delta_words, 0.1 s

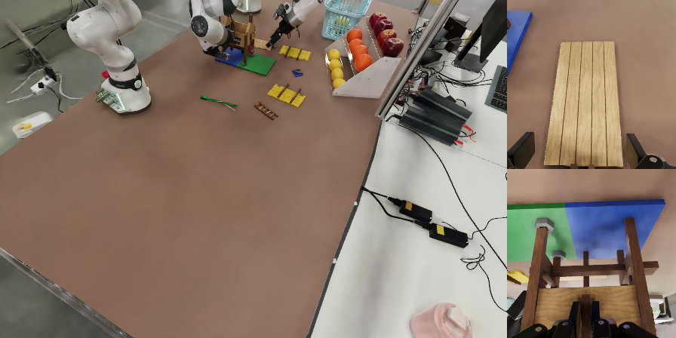R -51 725 1271, 32 56 76, -92 -1 39, 13. L 143 835 1462, -58 80 17, 31 3 95, 89. Camera 862, 5 82 58, 100 -6 0

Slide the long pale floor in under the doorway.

R right 0 open 1 L right 1 down 6 away 2 tipaway 1 tipright 2 open 1
